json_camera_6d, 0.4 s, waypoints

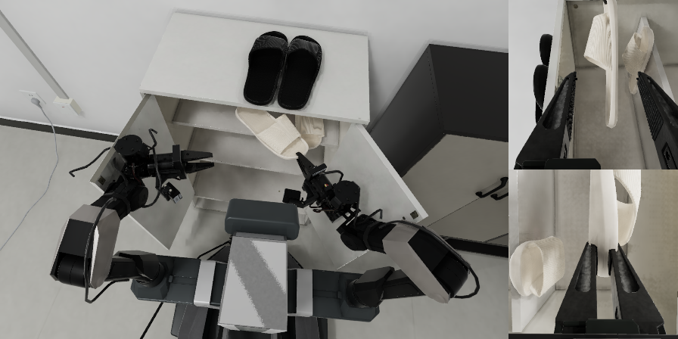R 122 -35 796, -48 -78 40, 2 -46 -89, 10. L -117 -24 753, 99 -10 10, -5 45 89, 47. Camera 576, 2 -46 -89
{"right": {"position": [0.122, -0.035, 0.796], "rotation": [-0.877, 0.418, -0.237, 0.018, -0.464, -0.886], "gripper": 0.010}, "left": {"position": [-0.117, -0.024, 0.753], "rotation": [0.137, 0.885, -0.445, -0.048, 0.455, 0.889], "gripper": 0.047}}

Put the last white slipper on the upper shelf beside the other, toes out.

{"right": {"position": [0.084, -0.061, 0.857], "rotation": [-1.000, 0.009, -0.016, 0.010, -0.467, -0.884], "gripper": 0.000}, "left": {"position": [-0.118, -0.024, 0.753], "rotation": [0.136, 0.885, -0.445, -0.048, 0.455, 0.889], "gripper": 0.048}}
